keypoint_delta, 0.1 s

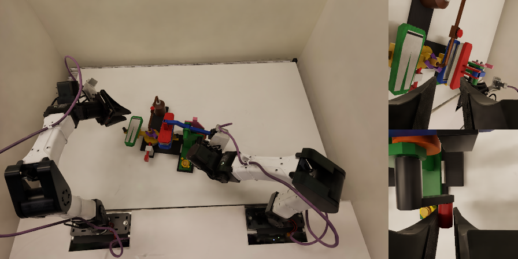R 17 875 387, -15 69 71, 92 35 -14, 16. L -259 747 504, 60 58 55, 58 -79 20, 33. Camera 945, -1 86 51, 100 1 0

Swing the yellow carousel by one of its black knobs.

R497498502478474508464482512 L500500500500500500500500500
